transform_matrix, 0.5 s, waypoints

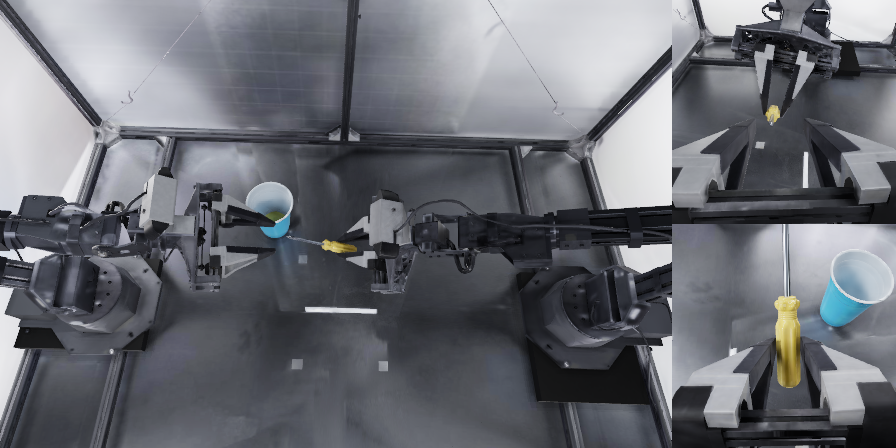R 63 3 209, 10 81 -58, 99 -1 16, 18. L 42 118 294, 12 -96 -25, -99 -12 0, 37. Camera -185 23 839, 42 -1 -91, 3 -100 2
right matrix: -0.128 0.987 0.102 0.063 0.589 -0.007 0.808 0.003 0.798 0.163 -0.580 0.209; gripper: 0.018
left matrix: 0.027 -0.993 0.116 0.042 -0.246 -0.119 -0.962 0.118 0.969 -0.002 -0.247 0.294; gripper: 0.037

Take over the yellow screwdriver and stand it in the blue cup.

right matrix: -0.129 0.987 0.100 0.063 0.588 -0.005 0.809 0.003 0.798 0.163 -0.580 0.209; gripper: 0.004
left matrix: 0.031 -0.993 0.118 0.056 -0.247 -0.122 -0.961 0.077 0.969 0.000 -0.249 0.264
